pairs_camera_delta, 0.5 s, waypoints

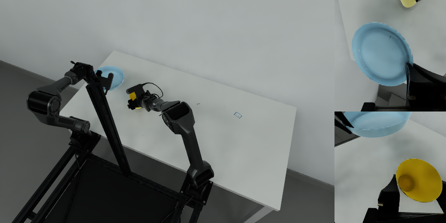R -163 -64 1278, -39 -13 91, 85 -42 30, 69. L -346 -114 1234, 6 29 95, -19 94 -28, 4. Camera 1069, 0 -58 -81

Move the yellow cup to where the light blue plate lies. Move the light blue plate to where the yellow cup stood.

R: position x=-7 y=+9 z=+11 rotation rx=-0.1 ry=-0.1 rz=-0.3 grip=-23 | L: grip=-4
